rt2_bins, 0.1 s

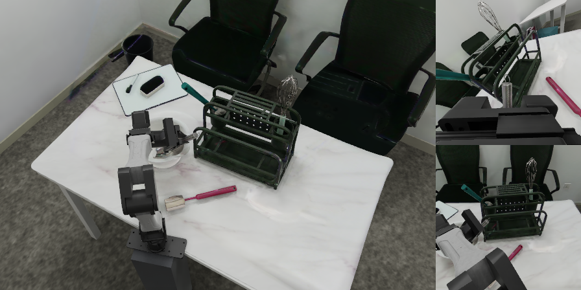R 336 -23 163, 52 -78 -34, -82 -35 -45, 16. Camera -473 -314 1302, 58 12 -81, 21 -98 0

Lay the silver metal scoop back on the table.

0 128 127 138 133 127 126 255
